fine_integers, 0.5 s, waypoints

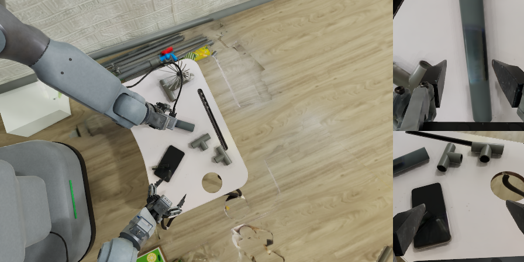R 483 -44 117, 60 46 -65, 57 -82 -5, 92. L 510 213 79, 28 7 -96, -59 -77 -23, 52. Camera 568 -12 1019, 4 16 -99, 97 -24 0
48312,-4407,11702,-25058,-7538,-11186,9221,50993,21319,7873,-27905,9844,-3677,5165

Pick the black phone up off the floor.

44856,2387,7178,-26857,-11618,-5855,9226,47295,19382,11457,-22719,15398,-7515,5170
